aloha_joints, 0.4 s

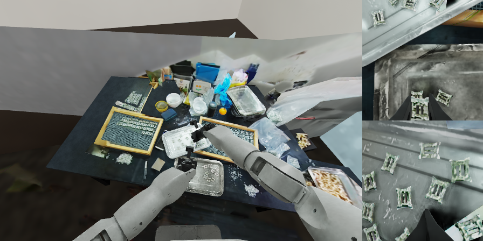R joints -39 -12 61 35 -41 -31 21, 675 -28 38, 27 44 -86, 57 -79 -23, 0. L joints 10 22 -52 -88 62 37 -49, 473 19 85, 47 -5 -88, -18 -98 -4, 18. Torso joints -100. Base. Camera 160 62 943, 59 -1 -81, -1 -100 1
[0.167, 0.383, -0.911, -1.543, 1.076, 0.645, -0.848, 0.20, -0.685, -0.204, 1.068, 0.616, -0.717, -0.535, 0.369, 0.00, -0.100, 0.000, 0.000, 0.000]

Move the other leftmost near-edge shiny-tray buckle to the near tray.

[0.061, 0.385, -0.928, -1.556, 0.957, 0.605, -0.816, 0.06, -0.689, -0.200, 1.072, 0.605, -0.715, -0.551, 0.371, 0.00, -0.100, 0.000, 0.000, 0.000]
